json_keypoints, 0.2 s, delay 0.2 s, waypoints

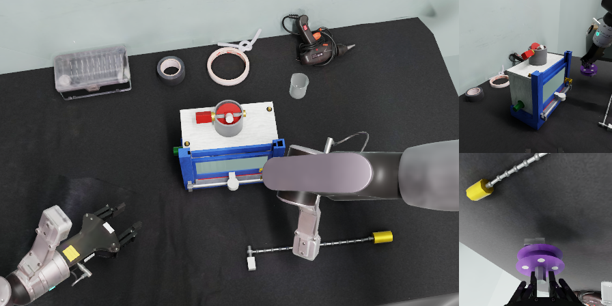R 466 -220 90, 29 -47 -83, 55 79 -26, 14. L 438 204 115, 56 -77 -31, -81 -59 0, 35. Camera 88 58 1110, 41 -6 -91, -14 -99 0
{"right": {"points": [431.7, -163.5, 189.9, 457.0, -233.4, 94.2, 475.8, -206.5, 85.6]}, "left": {"points": [370.5, 296.0, 152.1, 415.6, 187.6, 115.1, 460.3, 220.3, 115.2]}}

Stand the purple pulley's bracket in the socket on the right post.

{"right": {"points": [420.8, -171.8, 216.7, 457.6, -218.1, 111.8, 471.4, -203.6, 112.2]}, "left": {"points": [371.3, 295.9, 152.4, 416.3, 187.4, 115.5, 461.3, 220.3, 115.6]}}
